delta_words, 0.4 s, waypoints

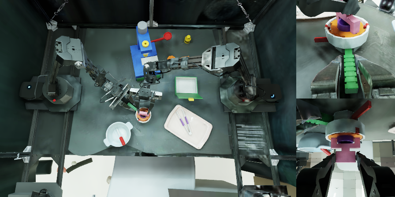R -13 900 189, -12 55 -82, 99 -1 -15, 38. L -63 964 221, 77 25 -59, -61 0 -80, 16. Camera 983, 1 96 27, 100 -1 0

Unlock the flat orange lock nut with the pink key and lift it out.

R left 2 down 1 away 4 tipaway 1 ccw 12 close 38 L right 5 up 1 away 6 cw 2 close 16
